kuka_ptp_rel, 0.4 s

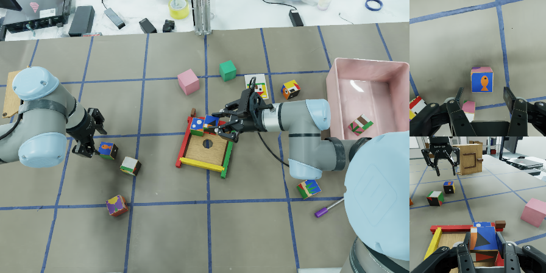R joints 88 -60 124 -178 -33 -64, 541 -28 102, 23 84 -50, 96 -27 0, 45. L joints -79 -99 -120 -50 90 -69, 489 329 90, 0 0 -100, 99 -17 0, 65. Camera 177 -20 801, 41 3 -91, -2 -100 -4

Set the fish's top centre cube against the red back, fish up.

R: PTP_REL {A1 0.02, A2 -0.18, A3 0.00, A4 0.15, A5 -0.01, A6 0.03}
R: GRIP(5.4)
L: GRIP(64.8)
